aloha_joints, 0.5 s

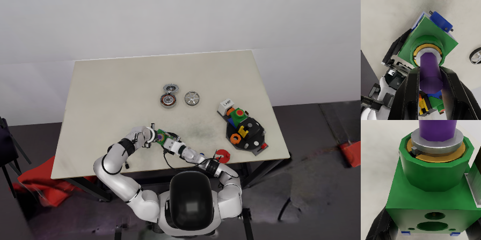R joints -42 -20 55 6 19 17 -3, 349 84 72, 65 71 -26, 74 -53 41, 63. L joints -136 66 -139 -13 112 -17 32, 321 120 164, 34 -29 -90, 94 5 33, 20. Camera -100 35 1049, 49 -3 -87, -5 -100 0
[-2.382, 1.144, -2.429, -0.224, 1.954, -0.304, 0.550, 0.24, -0.729, -0.355, 0.963, 0.108, 0.331, 0.290, -0.054, 0.77]

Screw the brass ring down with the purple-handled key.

[-2.384, 1.141, -2.434, -0.222, 1.955, -0.301, 0.549, 0.40, -0.729, -0.354, 0.963, 0.110, 0.331, 0.286, -0.055, 0.60]
